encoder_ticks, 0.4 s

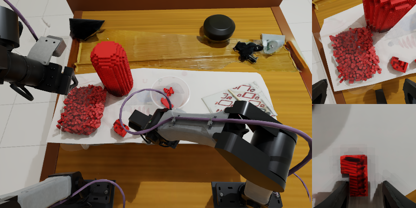R joints 61 112 65 -45 22 91, 211 -28 19, 30 -21 -93, -50 -86 4, 36. L joints 5 75 88 -79 6 18, 276 285 294, 43 -6 -90, -24 -97 -5, 83. Camera -1 0 700, 44 4 -89, 2 -100 -4
2737,3320,2783,1533,2293,3082,36,2107,2897,3053,1152,2114,2257,83

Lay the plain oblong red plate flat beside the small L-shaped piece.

2634,3040,2749,1374,2220,2864,48,1874,2960,3008,1153,2093,2501,75
